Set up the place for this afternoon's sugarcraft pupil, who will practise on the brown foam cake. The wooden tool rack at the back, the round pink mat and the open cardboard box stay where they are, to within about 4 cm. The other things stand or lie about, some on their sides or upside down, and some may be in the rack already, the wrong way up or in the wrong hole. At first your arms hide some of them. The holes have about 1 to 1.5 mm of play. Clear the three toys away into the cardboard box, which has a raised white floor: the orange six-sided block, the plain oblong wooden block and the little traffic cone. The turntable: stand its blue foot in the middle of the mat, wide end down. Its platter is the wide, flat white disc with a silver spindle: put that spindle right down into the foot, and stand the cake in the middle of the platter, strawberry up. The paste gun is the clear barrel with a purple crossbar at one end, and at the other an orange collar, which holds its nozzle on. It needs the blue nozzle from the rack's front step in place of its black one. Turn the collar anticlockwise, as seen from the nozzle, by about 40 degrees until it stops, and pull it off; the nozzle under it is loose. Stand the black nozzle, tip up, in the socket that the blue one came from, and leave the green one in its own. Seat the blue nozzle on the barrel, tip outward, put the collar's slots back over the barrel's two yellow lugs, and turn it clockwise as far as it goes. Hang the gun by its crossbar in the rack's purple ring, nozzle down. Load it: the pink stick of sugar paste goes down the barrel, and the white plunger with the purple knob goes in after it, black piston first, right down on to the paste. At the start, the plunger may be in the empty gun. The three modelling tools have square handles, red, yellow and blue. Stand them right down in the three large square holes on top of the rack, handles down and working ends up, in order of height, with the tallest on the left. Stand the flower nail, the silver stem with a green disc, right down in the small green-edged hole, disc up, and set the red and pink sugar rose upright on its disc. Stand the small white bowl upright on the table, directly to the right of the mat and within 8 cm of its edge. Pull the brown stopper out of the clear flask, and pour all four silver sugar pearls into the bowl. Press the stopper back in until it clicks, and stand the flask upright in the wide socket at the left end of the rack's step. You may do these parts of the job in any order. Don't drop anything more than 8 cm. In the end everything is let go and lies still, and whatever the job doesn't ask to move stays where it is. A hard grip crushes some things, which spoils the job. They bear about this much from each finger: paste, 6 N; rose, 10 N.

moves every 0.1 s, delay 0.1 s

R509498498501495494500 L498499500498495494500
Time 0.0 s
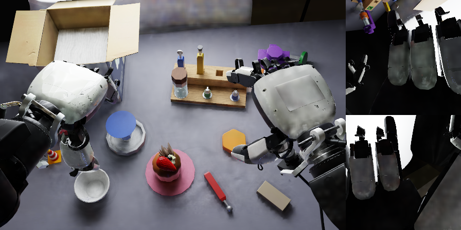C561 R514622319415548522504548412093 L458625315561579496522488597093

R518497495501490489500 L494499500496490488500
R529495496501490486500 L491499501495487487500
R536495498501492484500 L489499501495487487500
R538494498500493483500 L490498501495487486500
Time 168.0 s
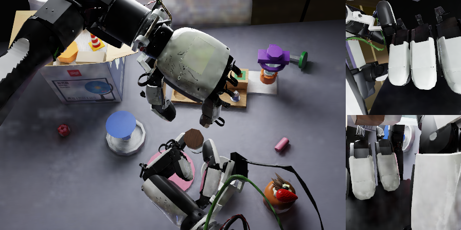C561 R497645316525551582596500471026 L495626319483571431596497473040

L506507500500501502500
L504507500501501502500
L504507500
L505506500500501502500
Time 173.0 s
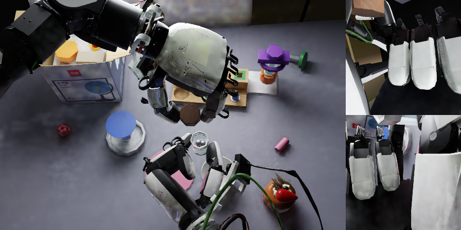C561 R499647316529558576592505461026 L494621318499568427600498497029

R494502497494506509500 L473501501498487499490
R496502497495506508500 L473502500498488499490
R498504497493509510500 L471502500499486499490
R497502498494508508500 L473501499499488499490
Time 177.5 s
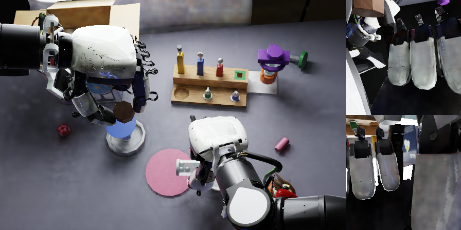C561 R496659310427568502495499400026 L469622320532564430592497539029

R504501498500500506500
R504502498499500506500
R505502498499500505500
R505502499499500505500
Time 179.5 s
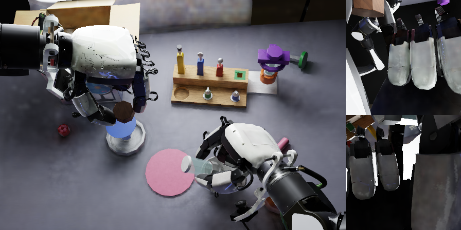C561 R499657309403523503497499400026 L469622320532564430592497539029

hold
R500497500504498494500
R499493501509496488500
R496488500511495487500
R495486500512495487500
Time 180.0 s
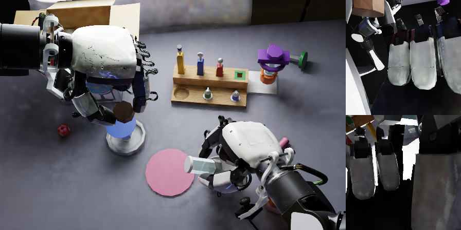C561 R500657310407536502501507400026 L469622320532564430592497539029

R495488499511495487500
R496489500511496487500
R495490500511496487500
R494491499511495487500
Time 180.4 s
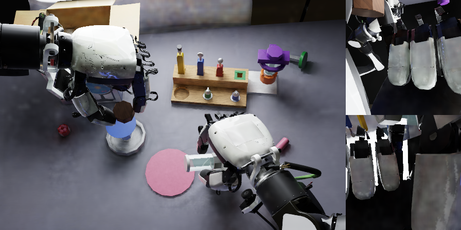C561 R500653311417555503511522403026 L469622320532564430592497539029

R493491498511494487500
R493492498511494487500
R493493499511495487500
R493494499511495487500
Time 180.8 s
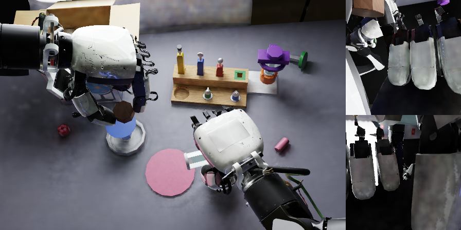C561 R500651312431572508524534409026 L469622320532564430592497539029

R492494498510495487500
R493494498510495487500
R492494499511494487500
R493496499511494486500
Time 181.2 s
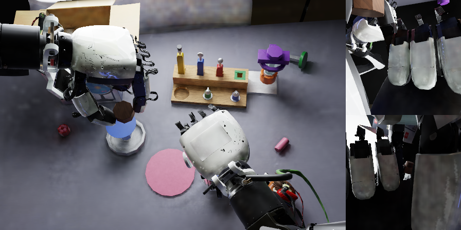C561 R500649313447583517537540416026 L469622320532564430592497539029

R494497499511495486500
R494498499510495486500
R493498499510495486500
R493498499510495486500
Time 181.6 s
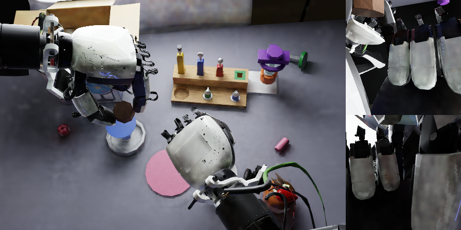C561 R499647314466590527552542426026 L469622320532564430592497539029

R494499499511494486500
R494499500511494486500
R496502500510495486500
R495501500510495486500
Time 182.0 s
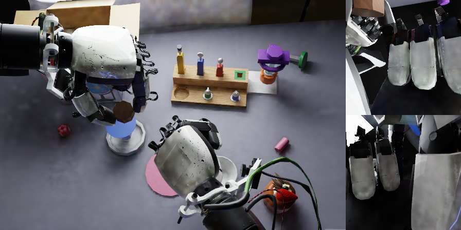C561 R498645315483590540566540437026 L469622320532564430592497539029

R496501500511495485500
R496501500511495485500
R496502499510495486500
R496502500510495486500
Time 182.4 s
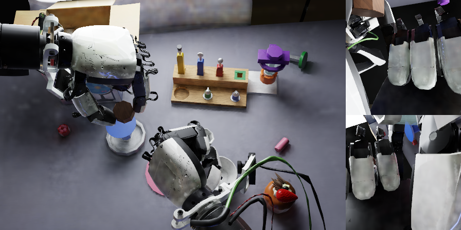C561 R498644316499585553578534448026 L469622320532564430592497539029

R496502500511495485500 L513500498501507500490
R497502500511495485500 L527501497503515501490
R497503499509495486500 L538500496503519501490
R497504499509495486500 L542498497502518501490
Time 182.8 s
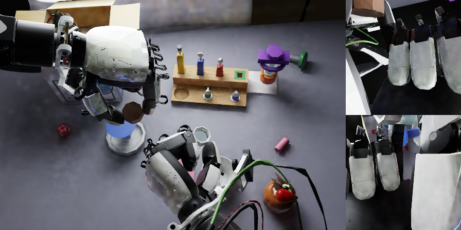C561 R497644317513574566588523457026 L475623319523566429596497528029

R498503499507496490500 L531498499501512501490
R498503499506497490500 L529499500502513501490
R499501500509496487500 L532500499503516501490
R498502499506497492500 L524499500502511501490
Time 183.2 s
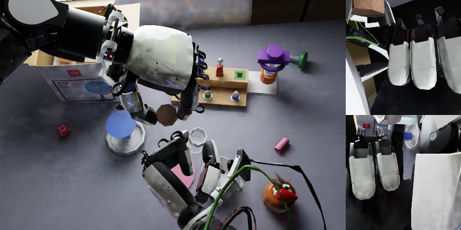C561 R497644317521563575593512464026 L488622318507568427600497508029

R499504499507497491500 L523502495501513501490
R499502499509496487500 L520505493502516501490
R499503499506497491500 L514505496501510501490
R499504499501499497500 L506507491501509501490
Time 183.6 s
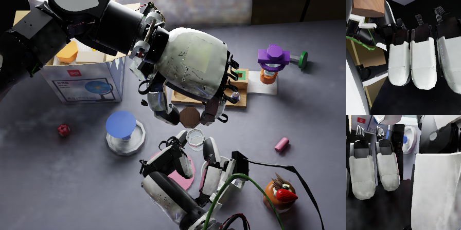C561 R497644317526551582595501469026 L496623316494571429599498489029

R498501499 L499509490502510501490
L495510489501510501490
L496509490500508501490
L498505494500504501490
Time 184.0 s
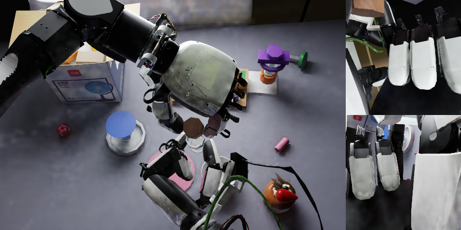C561 R497645317526550582595500470026 L496626313485572432597499477029

L499505497
L500507499500502500490
L499509500
L499509500
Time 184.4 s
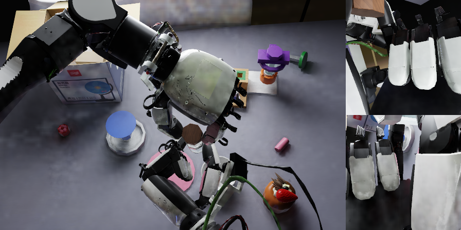C561 R497645316526550583595500470026 L496628312482572433596500473029

L499507501500501500490
L500504500
hold
hold
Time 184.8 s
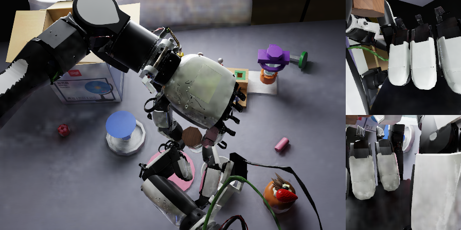C561 R497645316526550583595500470026 L496631312481572433596500472029

hold
L501504501501500499490
L501507502502501499490
L500508502
L501506501
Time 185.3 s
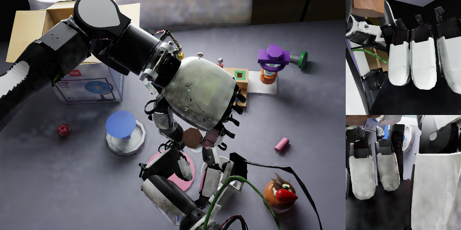C561 R497645316526550583595500470026 L496632312481573435596499471029

L501505502
L500505502
L500506502
L500507502
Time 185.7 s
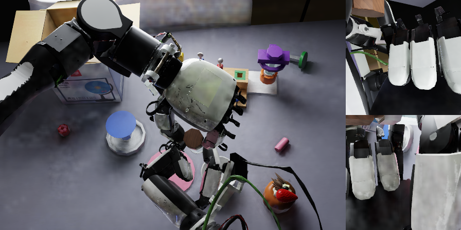C561 R497645316527551582595499469026 L496634312481573434596499471029

L500508502
R499497500 L500509502
R499497501 L500510502
L500509502
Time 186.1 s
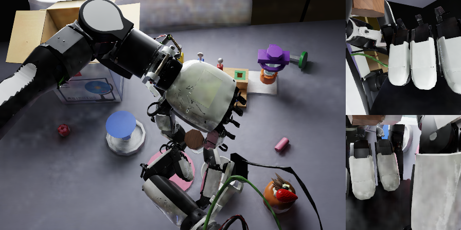C561 R497646316527551582595499470026 L497636313482573434596498471029

L499504501
R499498500 L498500500
R499498500 L498497500
L497496500
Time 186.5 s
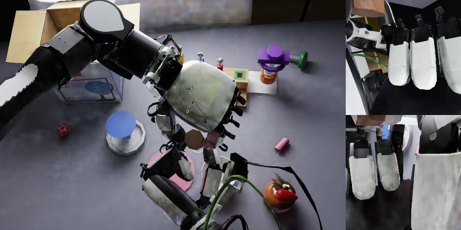C561 R497645317527550582595499470026 L497636313482573434596498471029

L498499499
hold
R501502499
R501502500
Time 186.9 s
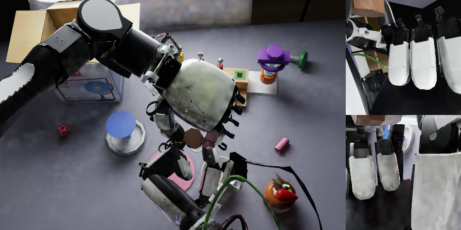C561 R497645317526550583595500470026 L496635313482573434596498471029

R501502500
R501502500
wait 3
L500500500500500500521
L500500500500500500521
L500500500500500500514
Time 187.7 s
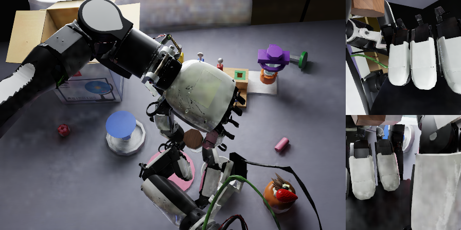C561 R497645317526550582595500470026 L496635313481573435596499471032

L500499500500500500509
L500499501500500500506
L500499501500500500505
L500499500500500500505
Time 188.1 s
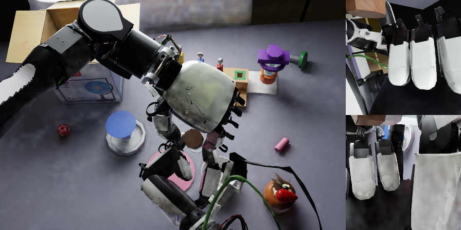C561 R497645317526550582595500470026 L496635313481573435596499471040

L500499500500500500505
L502494505
L503490510
L505485514
L504483515
L503489510
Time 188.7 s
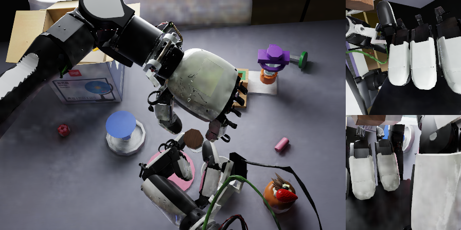C561 R497645317526550582595500470026 L497631316481573435596499471041

L501496505
hold
hold
hold
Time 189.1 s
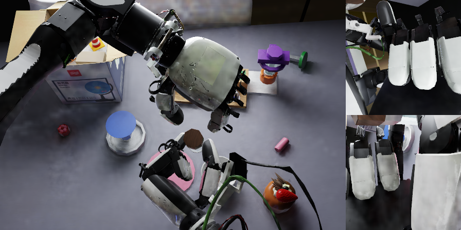C561 R497645317526550582595500470026 L498629318481574435596499471041

hold
L490489500
L481477500
L475470502
L482479502
R497503513 L478488501
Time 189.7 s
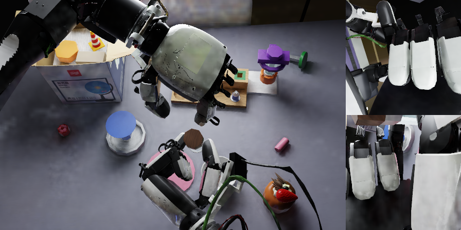C561 R497645317526550582595500470026 L492621319481573435596499471041

R494507526499500501500 L470491501
R493508535 L463488501
R496503524 L474492502
R495504523498500502500 L475503502
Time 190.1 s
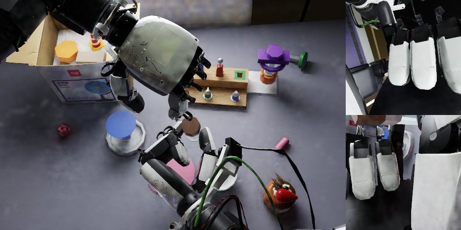C561 R496648325526552581595500470026 L481618319480573435595499470041

R492507528494500504500 L472512501
R491507535494500504500 L465516500
R496502524498500503500 L474510501
R495503525497500502500 L488503500
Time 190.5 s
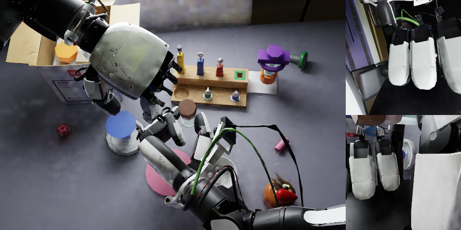C561 R494651335523559577595504469026 L471622320480573435595500470041

R493508531494499504500
R492507535494499504500 L502499500
R495505535497501502500
R496505530
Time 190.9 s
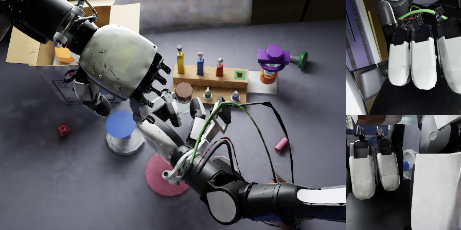C561 R492654345518567572595507470026 L469622320480573434596500471041

R494504524500500500500
R494504519
R495503515499500500500
R497502512
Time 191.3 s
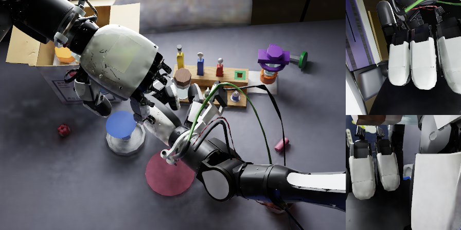C561 R490656354518568571595507469026 L469622320480573434596500471041

R497503508
R498505505
R498507503
R498508503
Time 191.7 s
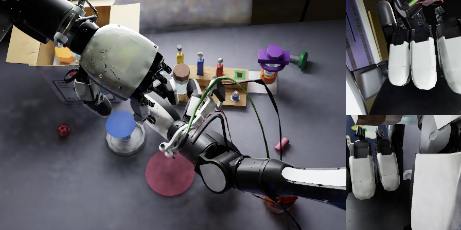C561 R490657357518568571595508469026 L469622320480573435596500471041

R499509503
R500506502
R500503501
hold
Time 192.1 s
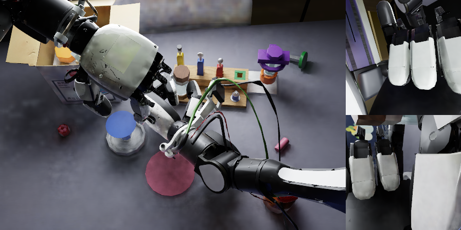C561 R490660358518568571595508469026 L469622320480573435596500471041

hold
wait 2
R497501499499500500500
R496502498497500500500
R497502499
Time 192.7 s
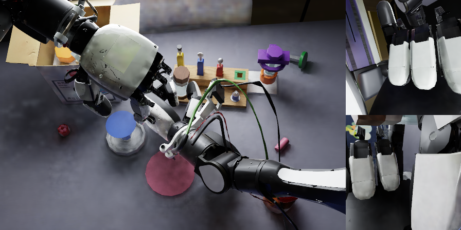C561 R490660357518569570595507469026 L469622320480573435596500471041

R500501501
R501502501
R501503500
R502502498
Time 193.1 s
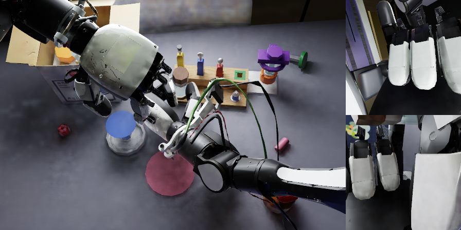C561 R489661357518570569595507469026 L469622320480573435596500471041

R503502497
R503501497
R503501497
R502500500499500498500
